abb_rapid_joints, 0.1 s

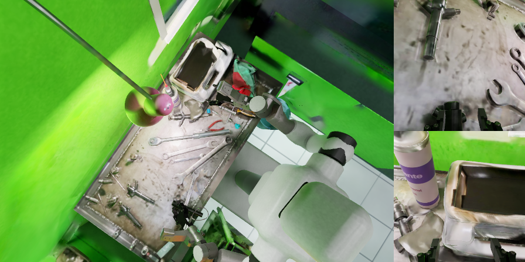R joints -8 14 1 -125 7 61 6, 466 -230 141, 80 12 -59, 16 -99 1, 70. L joints 43 2 -25 -137 -36 56 -5, 295 306 67, 71 -14 -69, 18 -91 37, 45. Camera 358 28 1212, 6 -7 -100, -82 -57 -1
T_ROB_R: MoveAbsJ [-7.7,14.0,0.8,-125.0,7.1,61.1,6.4], vmax, fine, tool0;
T_ROB_R: g_MoveTo 70.2;
T_ROB_L: MoveAbsJ [43.5,1.9,-25.3,-137.0,-35.7,55.7,-5.0], vmax, fine, tool0;
T_ROB_L: g_MoveTo 45.1;

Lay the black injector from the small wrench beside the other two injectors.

T_ROB_L: MoveAbsJ [53.8,6.8,-21.5,-136.9,-40.3,44.0,-0.6], vmax, fine, tool0;
T_ROB_L: g_MoveTo 40.1;
